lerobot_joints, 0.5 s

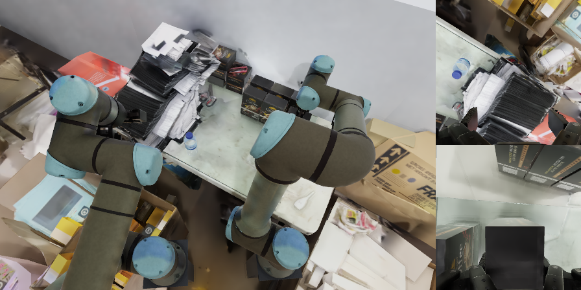R joints 59 -75 102 -118 -90 -90, 547 -378 133, 0 0 -100, -87 49 0, 60. L joints 74 -126 113 -103 -82 -14, 370 279 409, 46 2 -89, -1 100 2, 87. Camera -103 23 1041, 50 -3 -86, -6 -100 0
{"right_j1.pos": 59.3, "right_j2.pos": -75.2, "right_j3.pos": 102.4, "right_j4.pos": -117.7, "right_j5.pos": -89.9, "right_j6.pos": -90.3, "right_grip.pos": 68, "left_j1.pos": 73.5, "left_j2.pos": -126.4, "left_j3.pos": 112.7, "left_j4.pos": -102.8, "left_j5.pos": -82.0, "left_j6.pos": -14.0, "left_grip.pos": 100}

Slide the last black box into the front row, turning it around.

{"right_j1.pos": 59.9, "right_j2.pos": -73.7, "right_j3.pos": 100.3, "right_j4.pos": -117.2, "right_j5.pos": -89.9, "right_j6.pos": -86.9, "right_grip.pos": 67, "left_j1.pos": 73.5, "left_j2.pos": -126.4, "left_j3.pos": 112.7, "left_j4.pos": -102.8, "left_j5.pos": -82.0, "left_j6.pos": -14.0, "left_grip.pos": 100}
